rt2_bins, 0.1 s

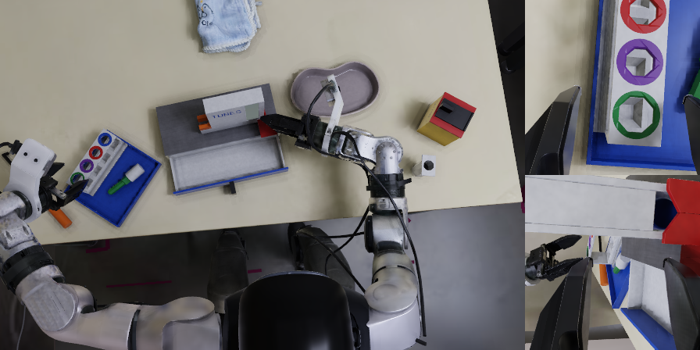R 335 5 98, 38 91 -18, 8 -23 -97, 34. L 267 371 81, 48 -37 -80, -58 -81 2, 52. Camera 114 31 921, 15 -1 -99, -7 -100 0

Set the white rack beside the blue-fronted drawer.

0 128 128 128 128 128 128 148 128 127 128 128 128 128 90
